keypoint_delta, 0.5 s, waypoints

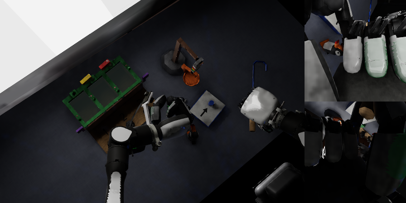R 321 1128 214, -16 97 -19, 67 -3 -74, 20, tips 30 95 69, 32 49 73, 19 75 5, 35 73 -7, 50 72 -24. L 62 1116 262, 8 83 56, 100 -4 -9, 28, tips 39 -105 66, 38 -51 69, 19 -76 8, 34 -74 -5, 46 -74 -24. Camera 1218, 0 97 22, 100 0 0

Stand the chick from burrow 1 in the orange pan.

R500500500513499485487501514t500500500 L554515525476500504533497502
